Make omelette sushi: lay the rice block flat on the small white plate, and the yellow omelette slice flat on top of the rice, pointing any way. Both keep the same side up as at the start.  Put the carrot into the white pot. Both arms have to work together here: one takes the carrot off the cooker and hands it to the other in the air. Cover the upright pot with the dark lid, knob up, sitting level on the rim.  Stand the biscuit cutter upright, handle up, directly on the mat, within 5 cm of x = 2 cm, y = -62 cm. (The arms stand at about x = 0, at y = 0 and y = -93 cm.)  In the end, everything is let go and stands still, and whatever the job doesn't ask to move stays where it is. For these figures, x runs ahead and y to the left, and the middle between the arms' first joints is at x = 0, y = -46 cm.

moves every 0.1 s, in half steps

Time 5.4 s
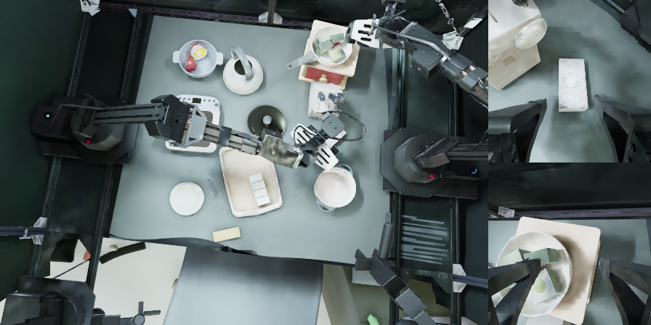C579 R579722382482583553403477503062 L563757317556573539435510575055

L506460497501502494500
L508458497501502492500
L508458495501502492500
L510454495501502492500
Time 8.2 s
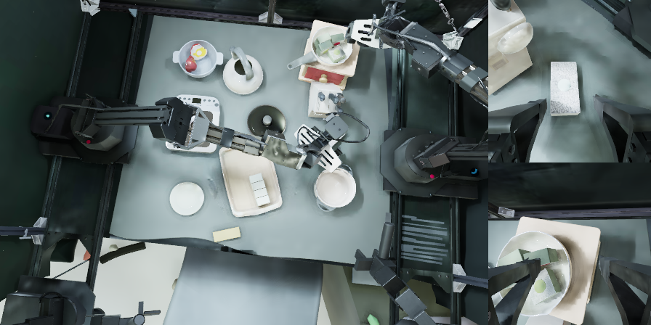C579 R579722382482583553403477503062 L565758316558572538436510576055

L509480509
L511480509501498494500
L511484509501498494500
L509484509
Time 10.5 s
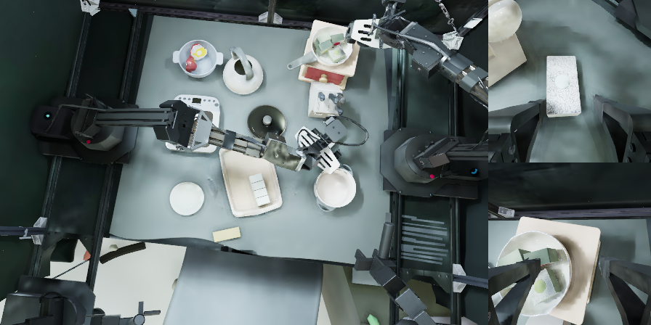C579 R579722382482583553403477503062 L567762316559571539437509577055

L500478502
L500478502
L502478502
L502478502498498496475
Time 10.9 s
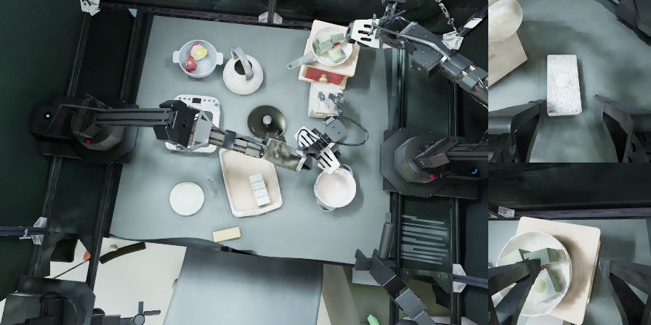C579 R579722382482583553403477503062 L566762316558572539437509577054

L504476502500498496475
L504476502500498496486
L504476502500500496493
L504476502500500496493
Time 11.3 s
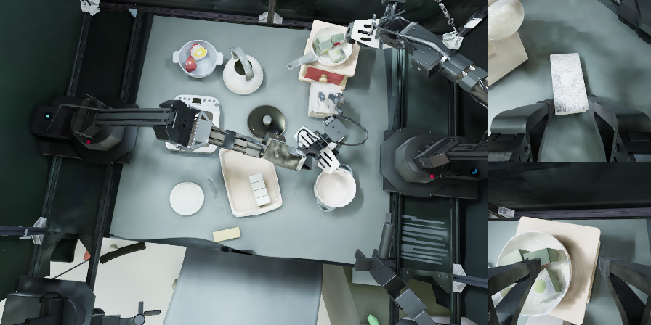C579 R579722382482583553403477503062 L566762316557572539437509577037

L504476502500498496493
L504456504
L502438504
L495400494
L491364487499500492490
L467348471499502490490
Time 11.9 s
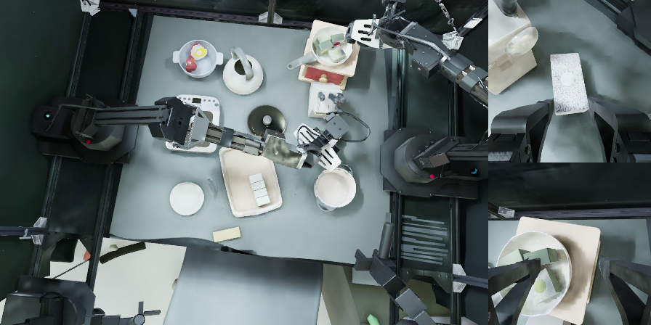C579 R579722382482583553403477503062 L563753316556573540436508576037

L439356452499504492490
L409390439497504492490
L391418437499506492490
L379448442499506492490
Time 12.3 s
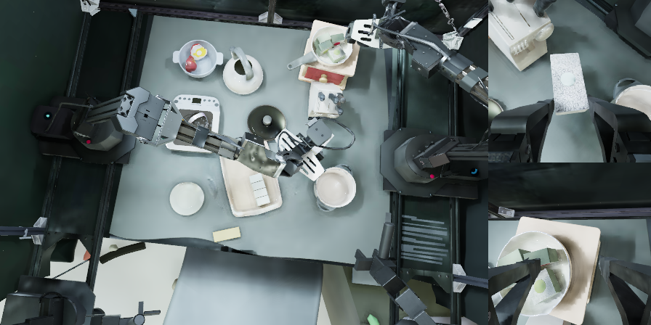C579 R579722382482583553403477503062 L547741306557573538437510577037

L376466449501506492490
L376478451501508494490
L376482451501508494490
L376484453499508494490
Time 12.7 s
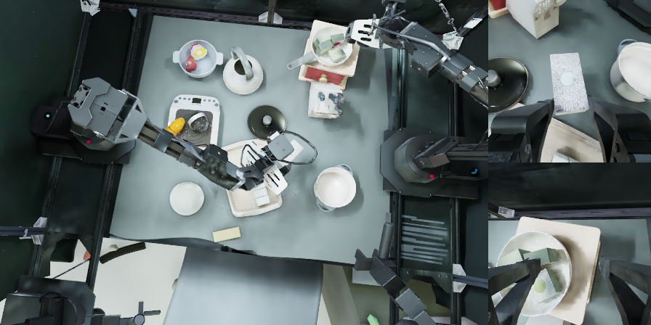C579 R579722382482583553403477503062 L525741297559572536439511578037

L375488455499506494490
L374490453502508496490
L374494453502508496490
L375496455502506496490
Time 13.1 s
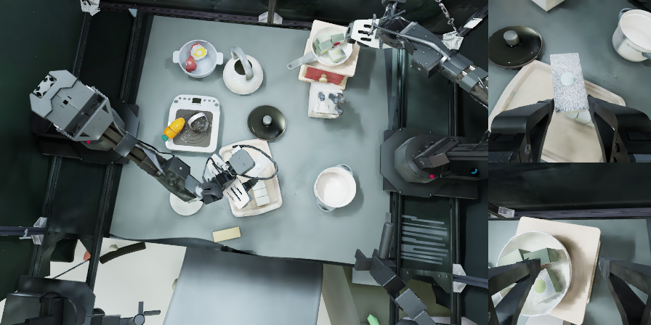C579 R579722382482583553403477503062 L503742288562571533442513580037

L373500457502506496490
L373500457502506498490
L373504457504506498490
L375506459
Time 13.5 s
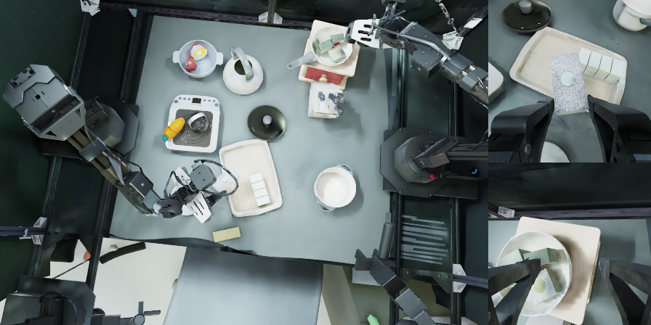C579 R579722382482583553403477503062 L481743279563571532444513582037

L377510460502504498490
L384518464
L390528467
L423532478
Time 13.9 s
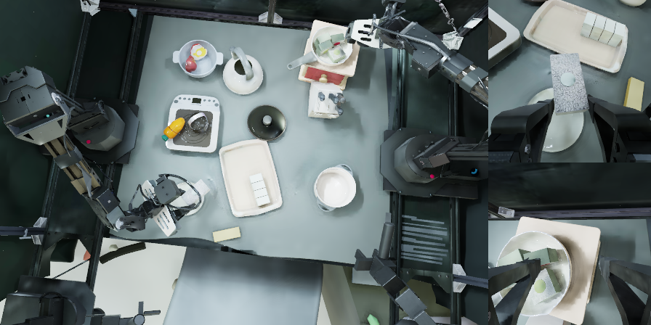C579 R579722382482583553403477503062 L461747271565570530446515583037

L449538491
L478526504
L491512509
L497504508
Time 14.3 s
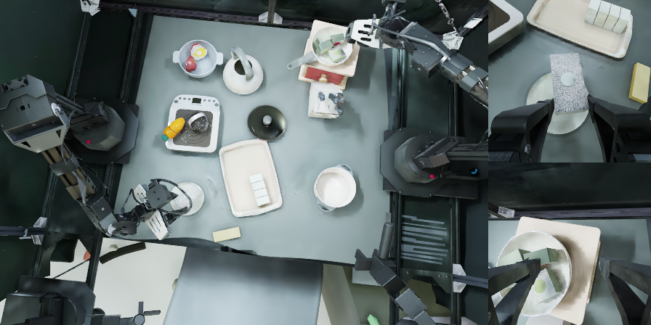C579 R579722382482583553403477503062 L457751270564570530446514583037

L497502506
L497502506
L497500506
L497502506
L497502508
L499502508
L497500506
L499502508
L499500506
L499500506
L499502508
L499500506
L499500506
L499500508
L499500508
L499500506
L497500506
L499500506
L499500506
L499500506
L499500506
L499502506
L495506509
L495512509504500500490
L495510507
L494512505504502502490
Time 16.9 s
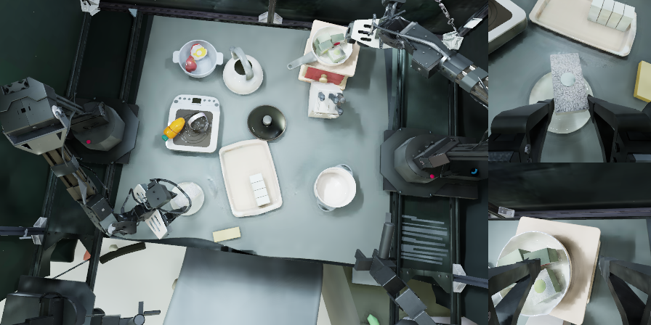C579 R579722382482583553403477503062 L456752270564570531445513583037

L494514505
L495514507504500502490
L492514505
L493516507506500501490
